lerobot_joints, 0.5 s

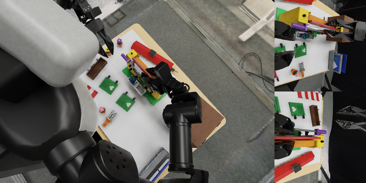R joints -29 -42 57 -101 -16 17 47, 354 2 208, -3 77 -63, 100 4 0, 18. L joints 3 73 -32 -112 32 4 -49, 269 167 242, -5 -80 -60, -99 -5 15, 23. Camera 117 -236 1142, 15 19 -97, 78 -62 0
{"right_j1.pos": -28.9, "right_j2.pos": -42.4, "right_j3.pos": 57.1, "right_j4.pos": -100.9, "right_j5.pos": -16.0, "right_j6.pos": 17.5, "right_j7.pos": 47.3, "right_grip.pos": 20, "left_j1.pos": 3.1, "left_j2.pos": 73.1, "left_j3.pos": -32.1, "left_j4.pos": -112.4, "left_j5.pos": 31.8, "left_j6.pos": 4.1, "left_j7.pos": -49.2, "left_grip.pos": 25}

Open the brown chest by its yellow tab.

{"right_j1.pos": -28.3, "right_j2.pos": -48.1, "right_j3.pos": 54.9, "right_j4.pos": -105.9, "right_j5.pos": -18.0, "right_j6.pos": 17.8, "right_j7.pos": 47.1, "right_grip.pos": 21, "left_j1.pos": 3.1, "left_j2.pos": 73.1, "left_j3.pos": -32.1, "left_j4.pos": -112.4, "left_j5.pos": 31.8, "left_j6.pos": 4.1, "left_j7.pos": -49.2, "left_grip.pos": 25}
